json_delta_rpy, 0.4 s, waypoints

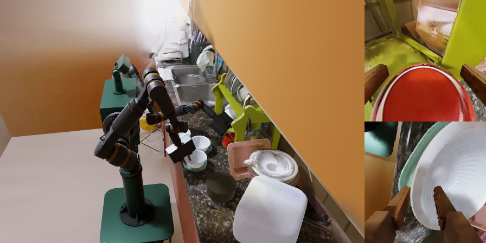R 329 -223 57, 34 14 -93, 88 32 36, 24. L 624 -125 122, 65 -61 -45, -69 -72 -1, 72. Camera 148 -1307 1066, 12 82 -57, 99 -14 0

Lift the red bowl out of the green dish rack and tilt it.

{"right": {"position": {"x": 16.3, "y": -2.5, "z": 42.2}, "rotation": {"roll": -1.2, "pitch": -7.1, "yaw": 0.8}, "grip": 0.64}, "left": {"position": {"x": -27.4, "y": 27.9, "z": 24.6}, "rotation": {"roll": 4.3, "pitch": 1.1, "yaw": -2.8}}}
